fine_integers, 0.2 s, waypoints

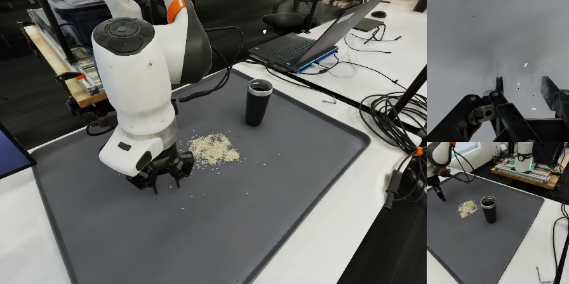R 653 -258 35, -3 1 -100, 37 93 0, 47. Camera 921 -353 463, -52 46 -72, 65 76 2
65288,-25794,3510,-5805,-30593,-107,4692

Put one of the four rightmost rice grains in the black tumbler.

66025,-26166,1710,-5809,-30843,40,1917
